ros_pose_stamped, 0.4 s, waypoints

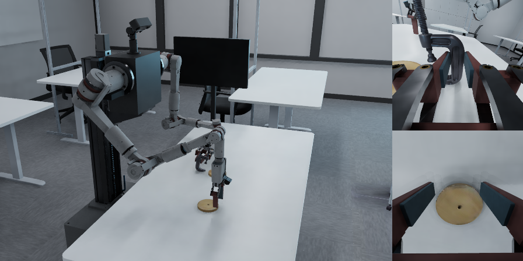R 554 -325 31, 0 -1 -100, 1 -100 1, 67. L 354 -9 61, -2 -99 -11, -98 0 19, 21. Camera 954 -1671 865, -33 88 -34, 94 35 0
right_pose: {position: {x: 0.5536, y: -0.3246, z: 0.0311}, orientation: {x: 1.000, y: 0.003, z: 0.002, w: 0.007}}
right_gripper: {position: 0.0666}
left_pose: {position: {x: 0.3542, y: -0.0092, z: 0.0613}, orientation: {x: 0.571, y: -0.481, z: 0.416, w: 0.519}}
left_gripper: {position: 0.0212}

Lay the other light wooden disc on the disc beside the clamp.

right_pose: {position: {x: 0.5437, y: -0.3368, z: 0.0312}, orientation: {x: 0.981, y: -0.196, z: 0.001, w: 0.013}}
right_gripper: {position: 0.0658}
left_pose: {position: {x: 0.3542, y: -0.0085, z: 0.0587}, orientation: {x: 0.579, y: -0.488, z: 0.405, w: 0.512}}
left_gripper: {position: 0.0000}
